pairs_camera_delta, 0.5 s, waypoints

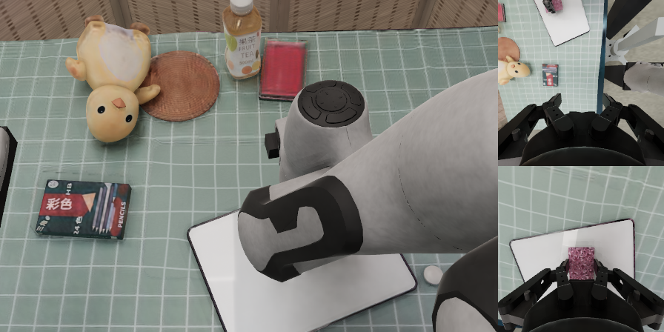R 80 90 903, -1 48 88, 98 -18 11, 50. L -270 86 594, 1 50 87, 2 87 -50, 85. Camera 867, 0 -50 -87

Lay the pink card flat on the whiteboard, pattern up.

R: position x=+0 y=+29 z=-10 rotation rx=+0.2 ry=+0.9 rz=+0.9 grip=-10
